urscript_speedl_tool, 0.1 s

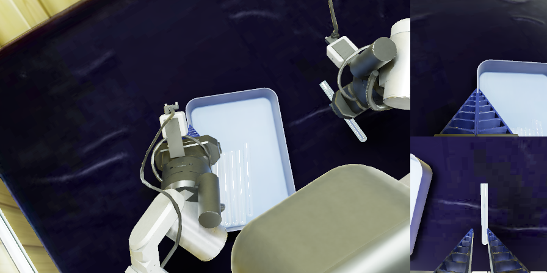R 278 1042 299, -11 99 11, 84 3 54, 24. L -32 1081 260, -1 66 75, 98 -16 15, 2. Camera 1120, 0 98 22, 100 0 0

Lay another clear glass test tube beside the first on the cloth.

speedl(in_tool([0.003, -0.018, -0.002, 0.00, 0.00, 0.00]), a=5) # right
rq_move(194) # right
speedl(in_tool([0.000, 0.000, 0.000, 0.00, 0.00, 0.00]), a=5) # left
rq_move(255) # left
